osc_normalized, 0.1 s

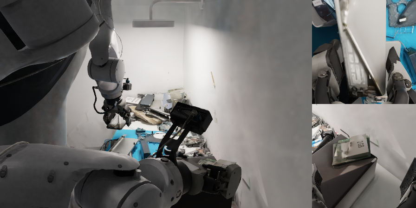R 254 -343 193, 94 25 -25, 26 -97 -1, 121. L 290 172 95, 29 32 -90, 66 -75 -5, 63. Camera -85 -668 483, 51 80 -33, 84 -54 0

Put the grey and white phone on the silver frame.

[0.000, 0.000, 0.000, 0.000, 0.000, 0.000, -1.00, -0.017, -0.030, -0.001, -0.004, 0.006, -0.010, 0.33]
